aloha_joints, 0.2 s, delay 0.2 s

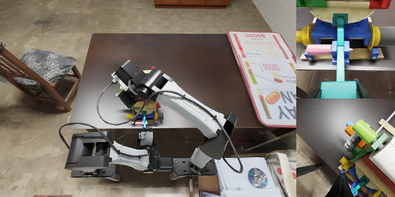R joints 54 96 105 -67 4 6, 250 71 278, 37 39 -85, 72 -69 0, 0. L joints -90 101 48 -42 -63 -95, 147 -4 75, 89 3 -46, 3 -100 0, 29. Camera -98 -2 843, 51 -2 -86, -2 -100 2
[-1.577, 1.763, 0.840, -0.735, -1.096, -1.663, 0.30, 0.943, 1.674, 1.825, -1.165, 0.071, 0.112, 0.00]

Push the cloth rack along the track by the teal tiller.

[-1.559, 1.727, 0.843, -0.732, -1.053, -1.621, 0.00, 0.925, 1.723, 1.868, -1.202, 0.058, 0.098, 0.00]
